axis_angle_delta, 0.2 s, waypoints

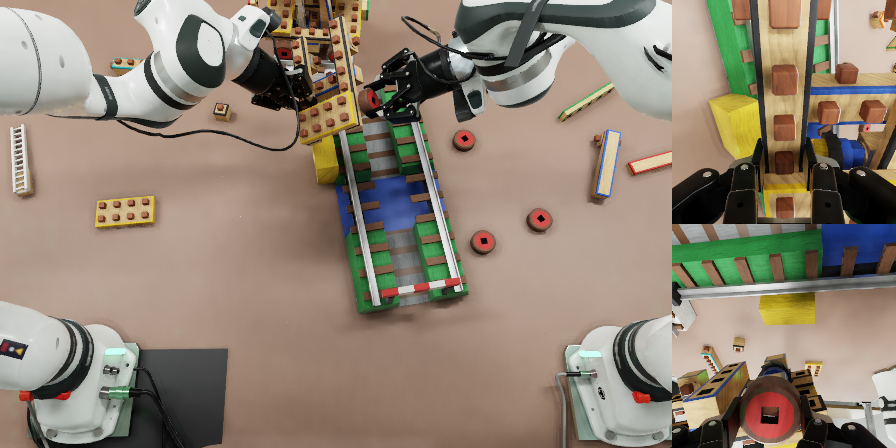R 453 -39 242, 0 80 -60, -100 -4 -6, 52. L 476 88 197, 0 -62 -79, 0 -79 62, 32. Camera -93 19 1035, 35 1 -94, 0 -100 -1

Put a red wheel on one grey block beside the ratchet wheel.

right position: -0.1 -0.2 0.4; rotation: -0.43 0.81 0.40 1.2; gripper: 7.0
left position: -0.3 -0.1 -0.2; rotation: -0.43 0.84 0.32 0.3; gripper: 0.0
